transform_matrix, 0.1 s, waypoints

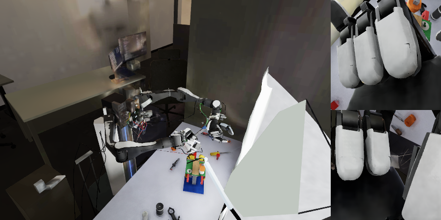R 452 55 242, 26 9 -96, 37 -93 2, 33, tips 33 104 76, 35 45 80, 22 77 10, 38 76 -3, 52 74 -17. L 626 184 323, 93 -8 -36, -27 -81 -52, 42, tips 31 -102 76, 33 -34 78, 21 -71 12, 35 -70 -1, 51 -70 -13. Camera 782 -809 1092, -45 72 -53, 85 53 0
right matrix: 0.891 0.371 0.262 0.452 0.362 -0.928 0.086 0.055 0.275 0.018 -0.961 0.242; gripper: 0.033; thumb: 0.033 0.104 0.076; index: 0.035 0.045 0.080; middle: 0.022 0.077 0.010; ring: 0.038 0.076 -0.003; little: 0.052 0.074 -0.017
left matrix: 0.256 -0.271 0.928 0.626 -0.580 -0.811 -0.076 0.184 0.773 -0.519 -0.364 0.323; gripper: 0.042; thumb: 0.031 -0.102 0.076; index: 0.033 -0.034 0.078; middle: 0.021 -0.071 0.012; ring: 0.035 -0.070 -0.001; little: 0.051 -0.070 -0.013

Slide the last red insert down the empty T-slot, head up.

right matrix: 0.890 0.376 0.258 0.452 0.363 -0.927 0.095 0.055 0.275 0.009 -0.961 0.241; gripper: 0.039; thumb: 0.033 0.103 0.075
left matrix: 0.488 -0.190 0.852 0.617 -0.389 -0.921 0.018 0.200 0.781 -0.340 -0.523 0.294; gripper: 0.039; index: 0.033 -0.033 0.078; ring: 0.036 -0.070 -0.001
